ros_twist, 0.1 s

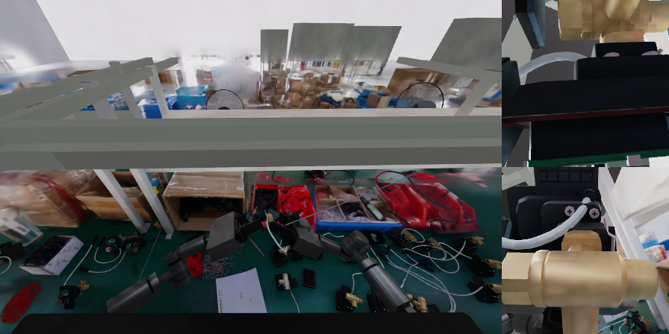R 397 -72 360, 18 89 42, 91 0 -41, 72. L 387 -20 377, 26 -91 32, 89 10 -44, 55. Base. Camera 71 -2 837, 78 0 -62, 0 -100 0

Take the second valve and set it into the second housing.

right_twist: {linear: {x: -0.001, y: 0.004, z: 0.004}, angular: {x: 0.00, y: 0.00, z: 0.00}}
right_gripper: {position: 0.040}
left_twist: {linear: {x: 0.000, y: 0.000, z: 0.000}, angular: {x: 0.00, y: 0.00, z: 0.00}}
left_gripper: {position: 0.041}
cmd_vel: {linear: {x: 0.000, y: 0.000}, angular: {z: 0.00}}
